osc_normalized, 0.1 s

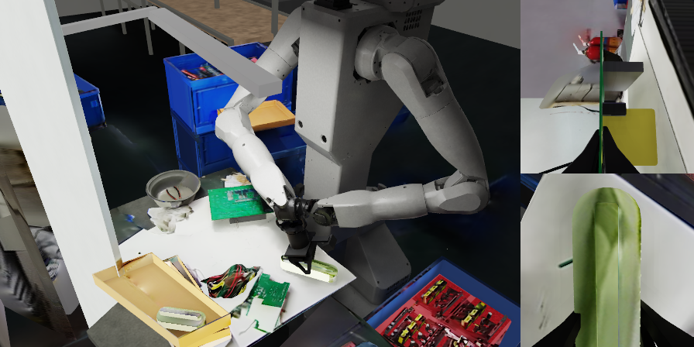R 348 266 32, -19 29 -94, 82 57 0, 39. L 276 -48 58, 51 -86 -2, -1 1 -100, 2. Camera 959 907 964, -46 -68 -56, -83 56 0

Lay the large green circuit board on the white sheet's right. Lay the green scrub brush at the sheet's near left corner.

[0.007, 0.003, 0.008, 0.000, 0.000, 0.000, 1.00, 0.000, 0.000, 0.000, 0.000, 0.000, 0.000, 1.00]
